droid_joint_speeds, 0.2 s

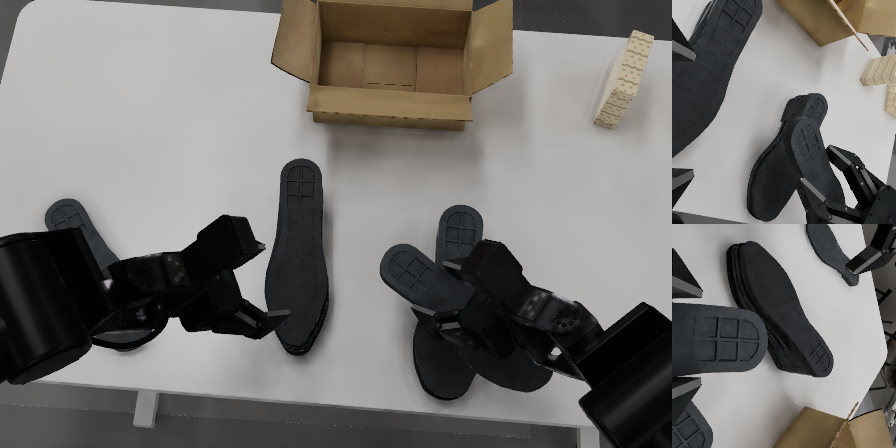R joints -24 -45 41 -115 -31 45 23, 440 -71 135, 35 66 -66, 89 -45 2, 60. L joints -36 65 -54 -124 53 41 -9, 412 127 160, 36 -61 -71, -87 -50 -2, 78. Camera 142 6 1094, 36 5 -93, 15 -99 0

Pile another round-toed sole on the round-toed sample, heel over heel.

[0.29, 0.16, -0.27, -0.09, -0.17, 0.17, -0.61, 0.75, 0.35, 0.20, 0.19, -0.06, 0.51, -0.13, 0.76, 0.26]
